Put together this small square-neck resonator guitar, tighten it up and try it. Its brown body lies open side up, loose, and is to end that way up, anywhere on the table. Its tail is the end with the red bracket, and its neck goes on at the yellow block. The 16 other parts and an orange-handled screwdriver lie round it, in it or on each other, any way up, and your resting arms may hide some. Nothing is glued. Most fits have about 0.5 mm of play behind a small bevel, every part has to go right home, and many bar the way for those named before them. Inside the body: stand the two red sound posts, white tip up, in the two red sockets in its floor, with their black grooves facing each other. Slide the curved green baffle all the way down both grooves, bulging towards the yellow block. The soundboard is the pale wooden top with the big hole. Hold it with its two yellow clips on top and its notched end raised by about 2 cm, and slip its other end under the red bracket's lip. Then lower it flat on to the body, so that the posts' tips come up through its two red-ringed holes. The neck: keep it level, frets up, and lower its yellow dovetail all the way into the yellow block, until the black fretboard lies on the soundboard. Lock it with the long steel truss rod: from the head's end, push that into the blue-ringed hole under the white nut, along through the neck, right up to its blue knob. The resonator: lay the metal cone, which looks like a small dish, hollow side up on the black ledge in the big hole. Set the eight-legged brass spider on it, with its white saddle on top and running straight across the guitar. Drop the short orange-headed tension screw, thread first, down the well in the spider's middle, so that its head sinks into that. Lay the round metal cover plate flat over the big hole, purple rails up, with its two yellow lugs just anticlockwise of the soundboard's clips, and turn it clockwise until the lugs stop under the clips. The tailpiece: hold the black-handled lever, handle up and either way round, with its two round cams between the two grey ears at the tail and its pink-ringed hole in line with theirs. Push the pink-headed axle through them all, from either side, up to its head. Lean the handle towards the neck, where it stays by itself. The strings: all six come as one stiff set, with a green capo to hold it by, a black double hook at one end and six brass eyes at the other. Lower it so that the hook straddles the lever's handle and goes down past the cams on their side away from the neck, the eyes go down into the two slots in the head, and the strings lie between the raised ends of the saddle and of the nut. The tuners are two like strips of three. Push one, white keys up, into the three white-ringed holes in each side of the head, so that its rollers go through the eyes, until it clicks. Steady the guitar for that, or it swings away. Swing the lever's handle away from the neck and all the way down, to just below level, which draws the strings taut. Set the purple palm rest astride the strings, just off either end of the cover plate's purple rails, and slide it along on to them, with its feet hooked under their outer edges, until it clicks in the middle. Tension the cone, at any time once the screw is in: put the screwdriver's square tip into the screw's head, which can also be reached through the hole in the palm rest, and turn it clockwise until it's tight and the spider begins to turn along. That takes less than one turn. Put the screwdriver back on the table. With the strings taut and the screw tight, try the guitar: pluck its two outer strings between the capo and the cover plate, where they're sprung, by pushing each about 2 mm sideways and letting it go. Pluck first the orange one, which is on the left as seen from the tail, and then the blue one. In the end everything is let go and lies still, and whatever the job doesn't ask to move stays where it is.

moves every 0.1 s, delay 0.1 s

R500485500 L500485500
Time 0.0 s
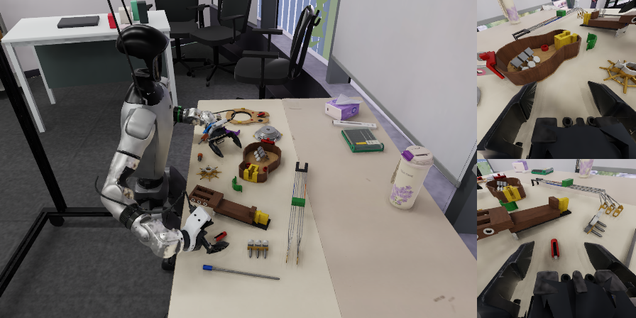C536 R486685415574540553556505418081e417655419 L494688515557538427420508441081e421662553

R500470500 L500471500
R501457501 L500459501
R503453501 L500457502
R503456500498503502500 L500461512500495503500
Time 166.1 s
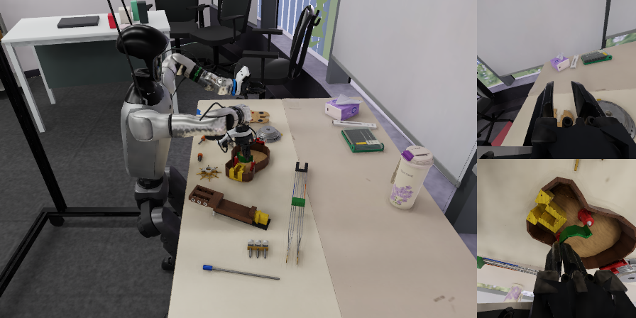C536 R506680493516598491481512597004e483622459 L526649576597514521517529406028e441622571

R499500502
hold
R500500502
R500500501
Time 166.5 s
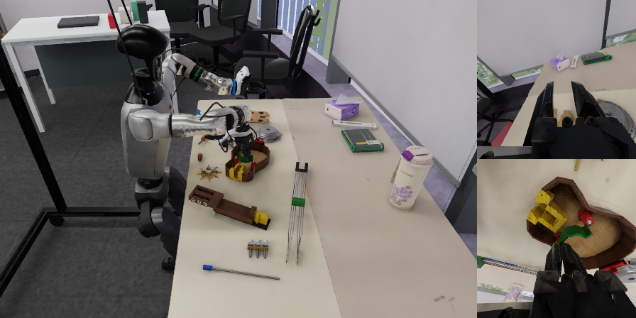C536 R506680493515598490481513597004e483622459 L526649576597514521517529406028e441622571

hold
R500499500
hold
R500500499
hold
R500500498
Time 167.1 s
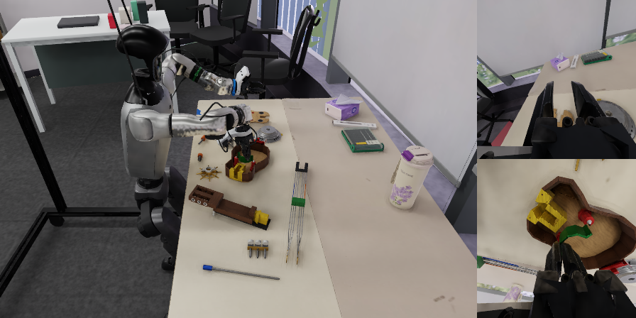C536 R507680493515598491480512597004e483622459 L526649576597514521517529406028e441622571

R499502499
R499504499
R499505499
R498505498
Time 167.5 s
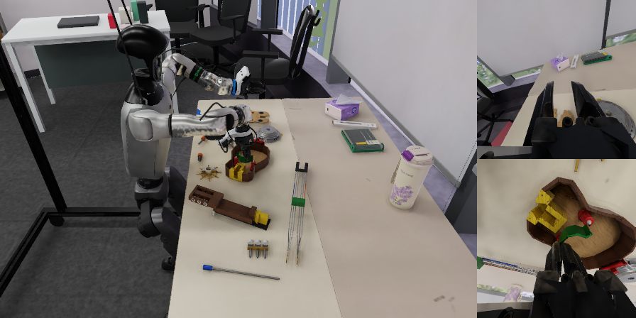C536 R506680493515598491480512597004e483622459 L526649576597514521517529406028e441622571

R498504498
R498503498
R498503498
R498503499
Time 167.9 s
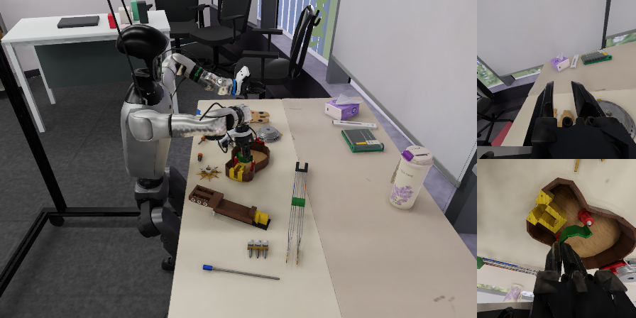C536 R506680493516598491481512597004e483622458 L526649576597514521517529406028e441622571

R497503499
R497503500
R497503500
R498503501
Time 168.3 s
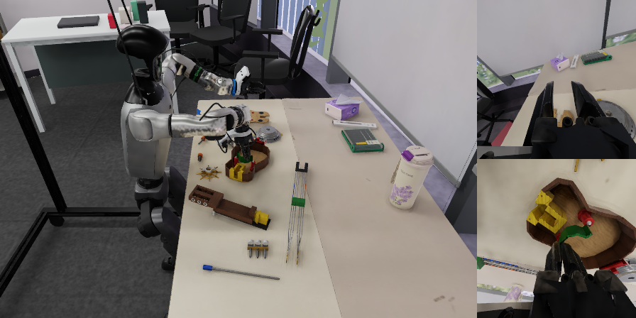C536 R506680493516598491481512597004e483622458 L526649576597514521517529406028e441622571

R498502501
R498502502
R498501502
R499500502
R499500502
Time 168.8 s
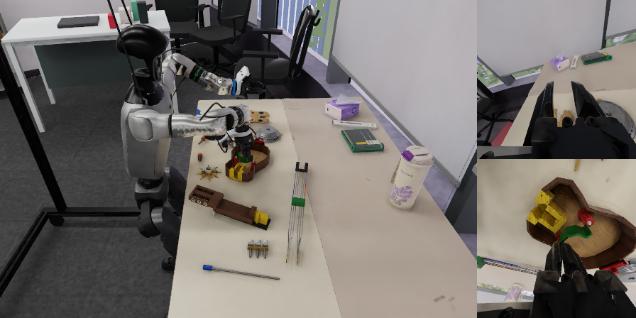C536 R506680493516598490481513597004e483622459 L526649576597514521517529406028e441622571

R499499502
R500499502
hold
R501499501
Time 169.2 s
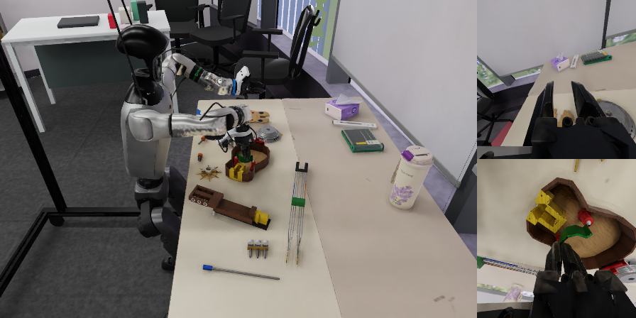C536 R506680493515598490481513597004e483622459 L526649576597514521517529406028e441622571

hold
hold
R501500500
hold
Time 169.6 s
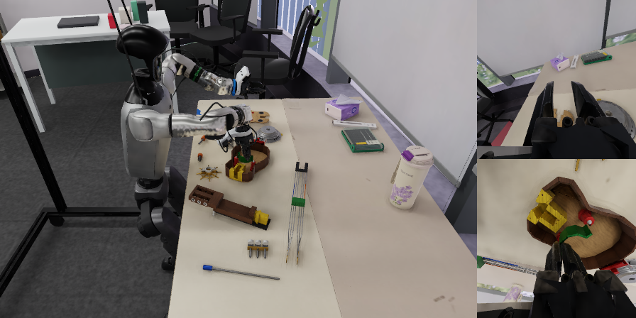C536 R507680493515598490480513597004e483622459 L526649576597514521517529406028e441622571

R500500500
R500499499
hold
R500501499
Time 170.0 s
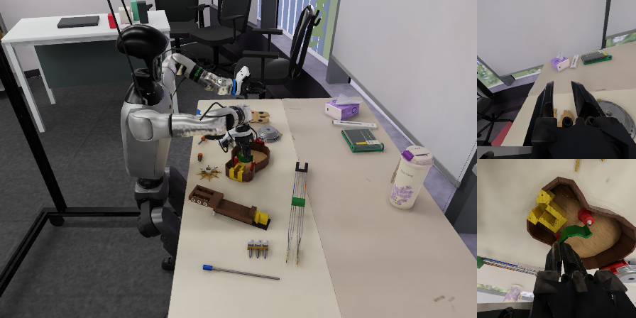C536 R506680493515598491480512597004e483622459 L526649576597514521517529406028e441622571

R499502499
R499504499
R499504499
R499503498
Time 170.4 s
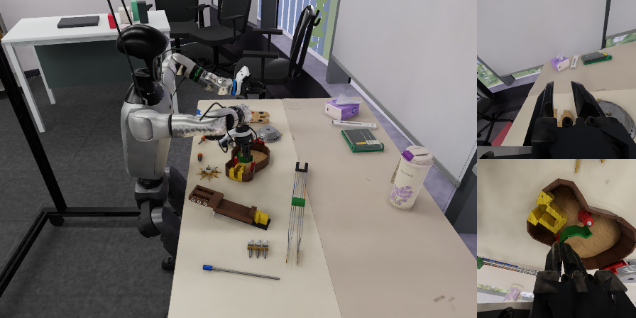C536 R506680493515598491480512597004e483622459 L526649576597514521517529406028e441622571

R499502498
R498501499
R498501499
R498501500
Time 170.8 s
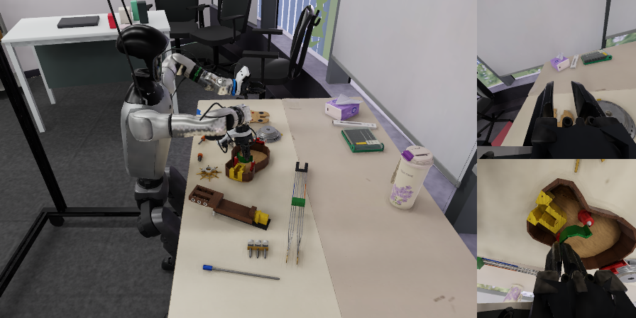C536 R506680493515598491481512597004e483622458 L526649576597514521517529406028e441622571

hold
R499502501
R499502501
R499502502
R499501502
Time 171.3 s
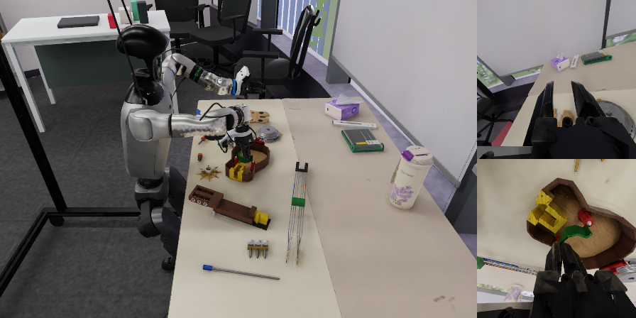C536 R506680493516598491481512597004e483622459 L526649576597514521517529406028e441622571

R499501502
R499500501
R499499501
hold
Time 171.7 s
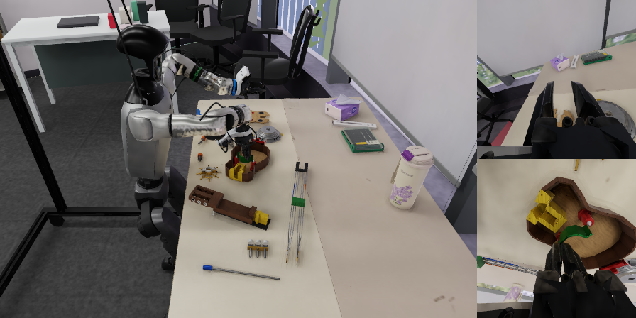C536 R506680493516598490481513597004e483622459 L526649576597514521517529406028e441622571

R500499502
R500501502
R500502501
R501501500
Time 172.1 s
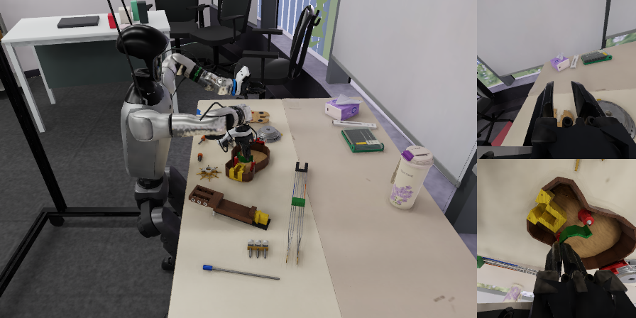C536 R506680493515598490480513597004e483622459 L526649576597514521517529406028e441622571

hold
R500500499
R500499499
hold
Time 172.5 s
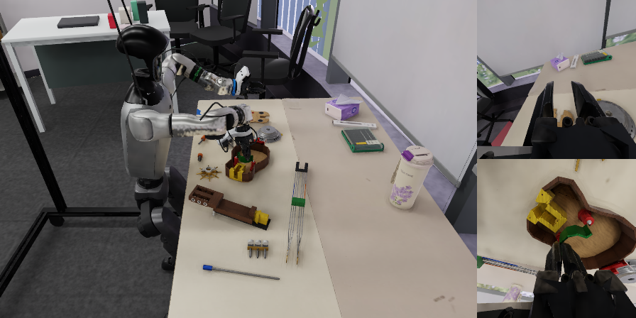C536 R506680493515598490480513597004e483622459 L526649576597514521517529406028e441622571

R500499498
R500501499
R499503499
R499504499e500506496
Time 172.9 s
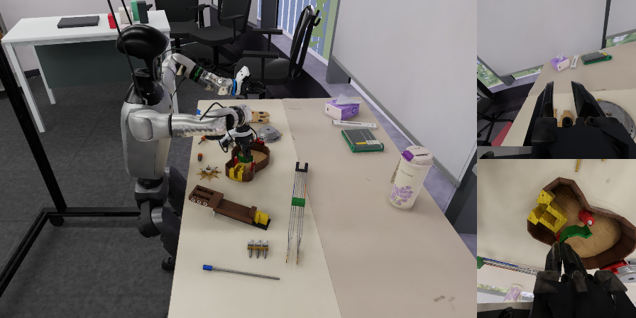C536 R506680493515598491480512597004e483622459 L526649576597514521517529406028e441622571

R499504499
R499503499
R498502498
R497501499
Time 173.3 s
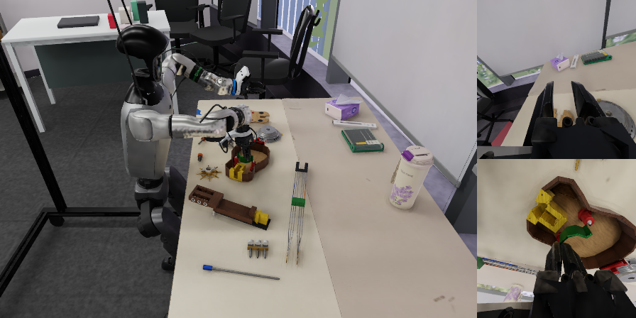C536 R507680493515598491481512597004e483623458 L526649576597514521517529406028e441622571

R497501500
R497501500
R497501500
R500500500
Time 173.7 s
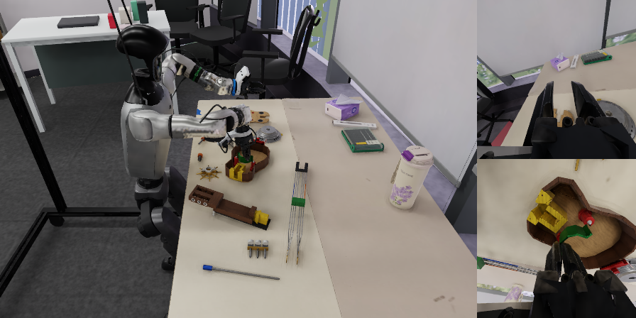C536 R506680493516598491481512597004e483623458 L526649576597514521517529406028e441622571

hold
hold
hold
hold
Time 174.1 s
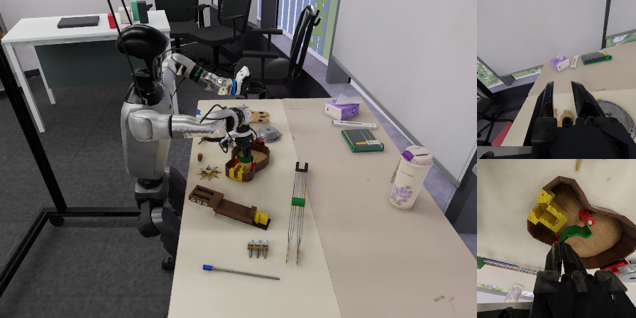C536 R507680493515598491481512597004e483623458 L526649576597514521517529406028e441622571

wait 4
R499502501
R499504501
R499506500
R499507500
R499509499501500501497
R499510499502500502497
R498512499502499504497
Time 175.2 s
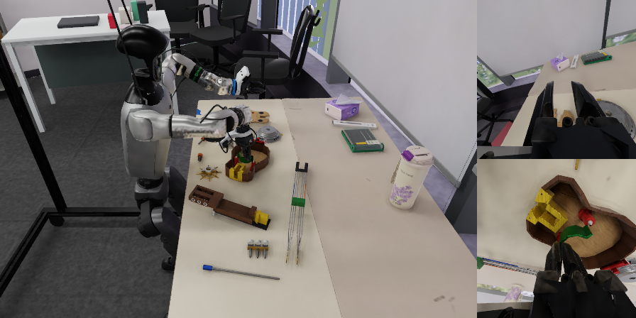C536 R507680493515598492481511598004e483623458 L526649576597514521517529406028e441622571

R497513497503498505497
R497513494503499505497
R500500500500500500497
R500500500500500500497
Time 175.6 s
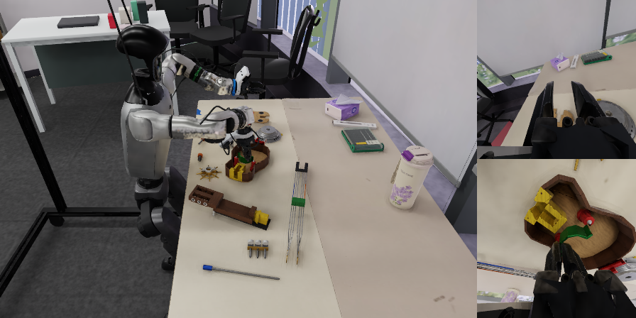C536 R507681493512599496478507597004e483624458 L526649576597514521517529406028e441622571

R500501498
hold
R500502499
R501502499
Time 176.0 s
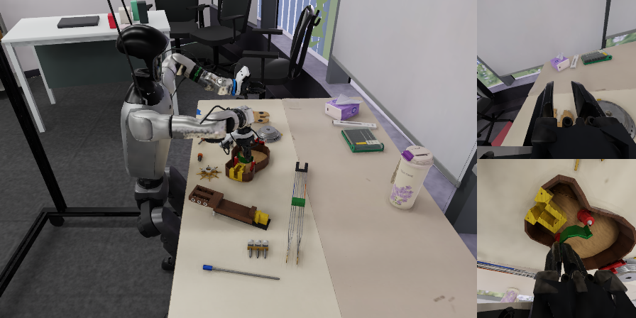C536 R507681493513599495478508597004e483624458 L526649576597514521517529406028e441622571

R501498499
R501494499
R500494499
R501495499
R502495500
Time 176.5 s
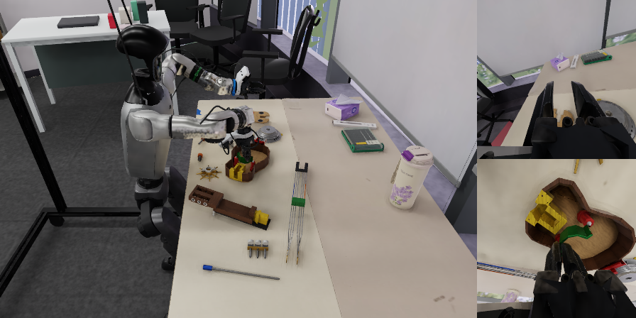C536 R506681493511599495478508597004e483624458 L526649576597514521517529406028e441622571

R503496501
R503496501
R503496501
R503496501
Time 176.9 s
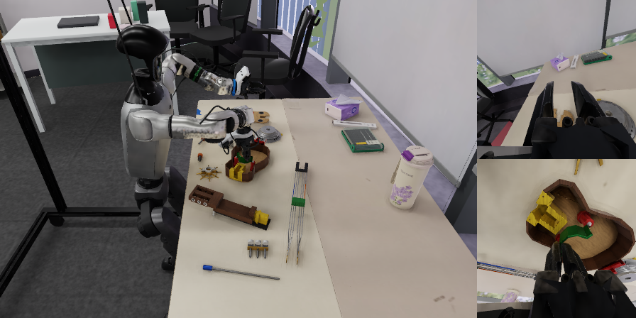C536 R506680493512599495478508597004e483623458 L526649576597514521517529406028e441622571

R502497501
hold
hold
hold
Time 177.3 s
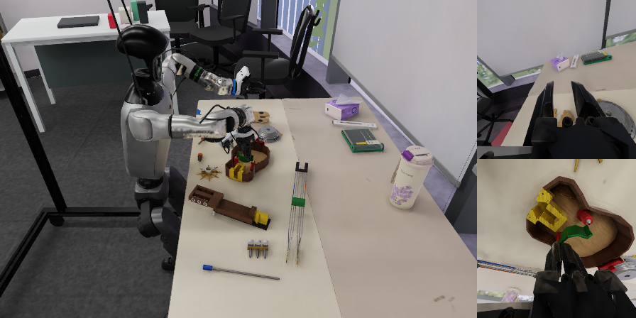C536 R507680493512599495479507597004e483622457 L526649576597514521517529406028e441621571

R500489495 L502494492505506500500
R501477490 L505489484510512500500
R500477477500499499497 L506487480513515501500
R497485468 L506489481513515501500
R496492467 L504492485511512501500
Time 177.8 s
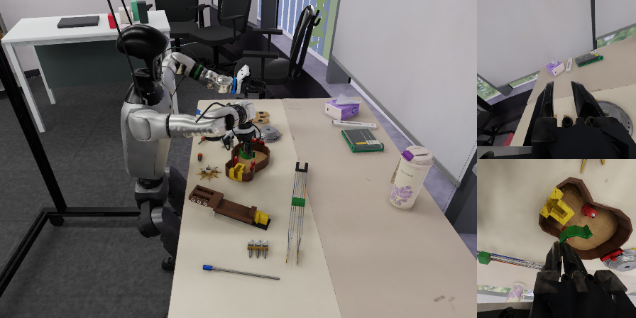C536 R508672485514599496481507598004e482619451 L528646570599512508502540408028e441620571

R495495468 L503494486511511501500
R496496465 L503495487511510501500
R497496461 L503495486512511502500
R497497461 L502496487512511502500
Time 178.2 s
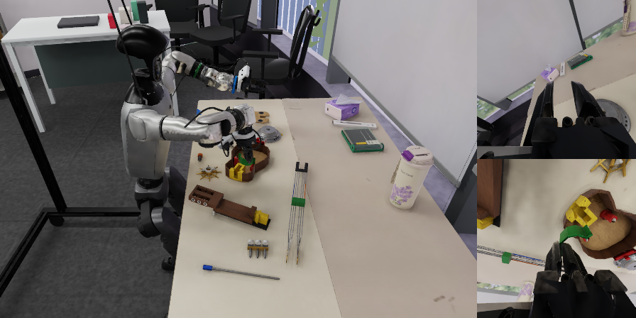C536 R507670472514599496480507598004e479616440 L529644564599513496490551414028e441619571

R497497461 L501498487511511503500
R498497460499499502497 L500499487511510503500
R498500475 L500500485513512503500
R498502489 L499502482515514504500
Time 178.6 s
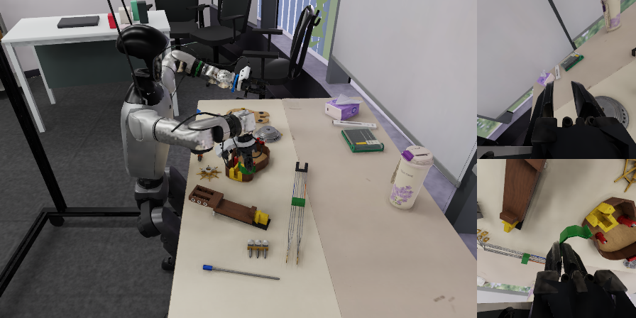C536 R507668460513599495480507598004e476615432 L529643559597518485477561424028e441618570

R499503498 L498505480516516505500
R499503498 L498507481516515506500
R499503498 L497510482516515507500
R499503499 L496512481516515508500
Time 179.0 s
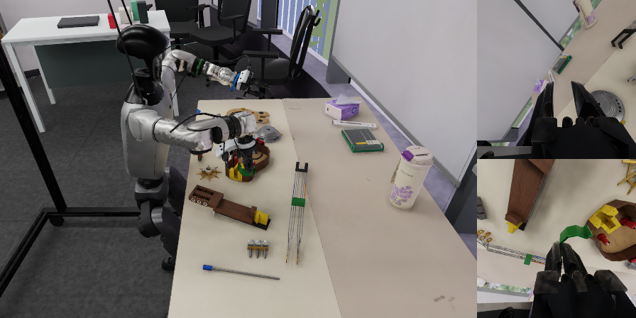C536 R507668459512599495479507598004e475615431 L529645552591528470460571443028e442618570

R500502499 L495514482516515508500
L495514482516515508500
L494516482516515509500
L494517482516515509500
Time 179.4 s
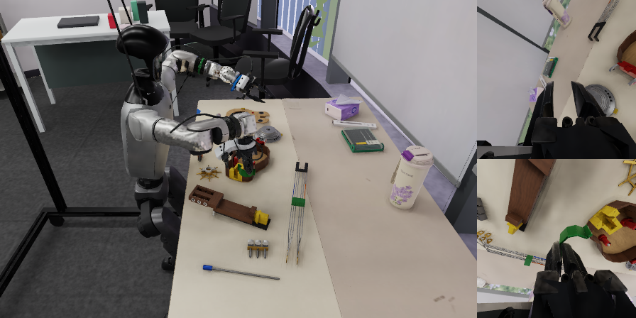C536 R507668459512599495479508598004e475615431 L527649545581542460444575466028e444618570

L493518483515514509500
L493519482515515509500
L492519482515515509500
L492518481515515509500
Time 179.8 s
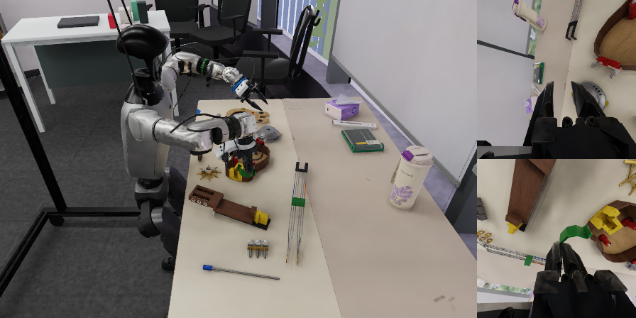C536 R507668459512599495479508598004e475615431 L524655538568558455432573491028e448620569

L491518481515515509500
L490518480515515509500
L489518479514516509500
L489517479514516509500
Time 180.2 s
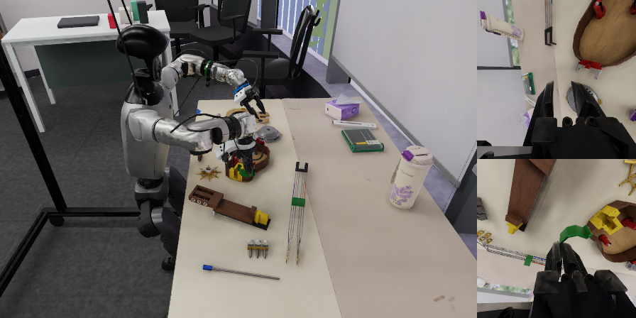C536 R507668459512599495479508598004e475615431 L521661532553572455425565516028e452621567

L488516477514517508500
L488515477514517508500
L487514478514518507500
L486513477514518507500
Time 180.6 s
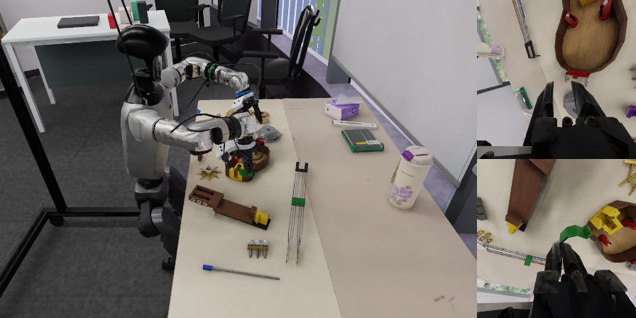C536 R507668459512599495479508598004e475615431 L516666524536583458425553541028e458623564

L485512478514518506500
L485511478514518506500
L484511478514519506500e517507486
L484510479514519506500e518507485
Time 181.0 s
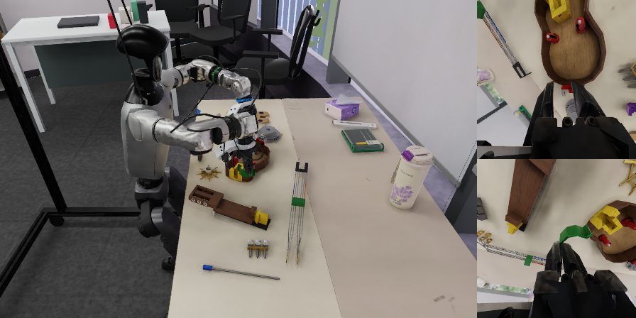C536 R507668459512599495479508598004e475615431 L511671516521592467433538563028e464624560

L485508480513519504500
L486506481513518503500
L484507482514519504500
L483507482514519504500
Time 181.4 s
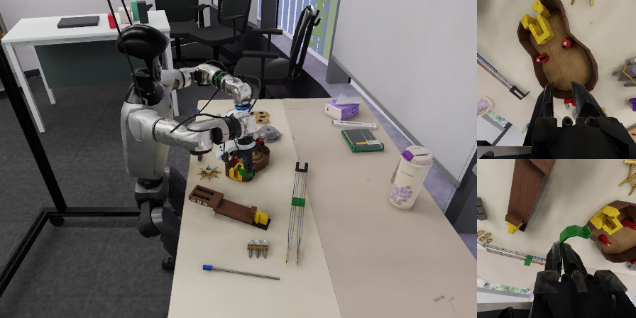C536 R507668459512599495479508598004e475615431 L506673510509597478447524581028e469626555

L488504489509513502500
L490503491508511501500
L490502491508511501500
L489502488509513501500
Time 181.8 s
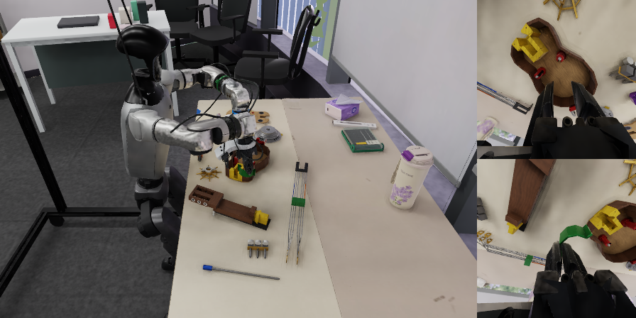C536 R507668459512599495479508598004e475615431 L502675506504599487459513590028e473625551

L493502493506509501500e507490490
L494501494505507501500e506488491
L493502495505507501500
L490504493505507502500
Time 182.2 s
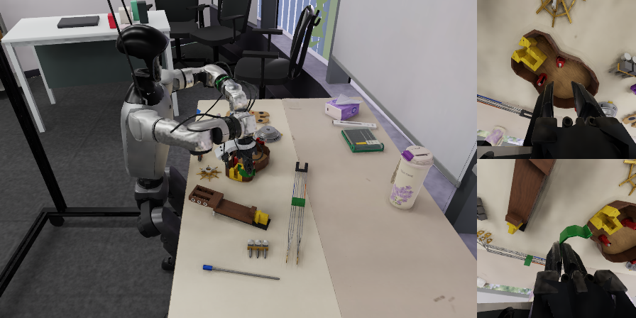C536 R507668459512599495479508598004e475615431 L500676504503600495468506595028e475623547

L491502493505508502500
L492501493505508501500
L495500494504507501500e505489490
L497499496502504500500e503489493
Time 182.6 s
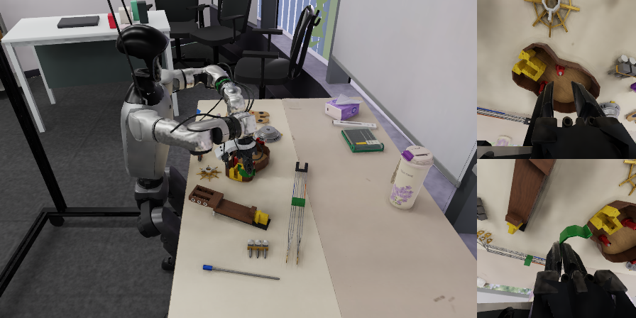C536 R507668459512599495479508598004e475615431 L498676503501600500476500597028e477623545

L497500498
L497501499
L498500498
L498499498
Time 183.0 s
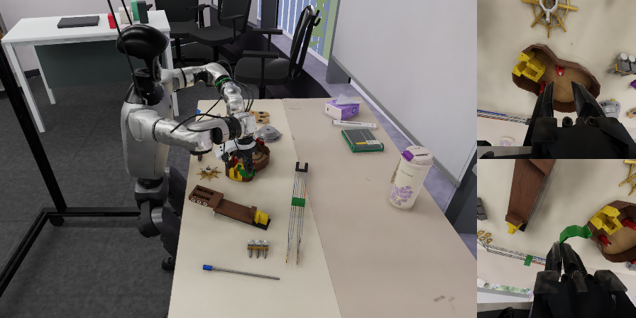C536 R507668459512599495479508598004e475615431 L497677503501600500477500597028e477621544

L499499498
L499499498
hold
hold
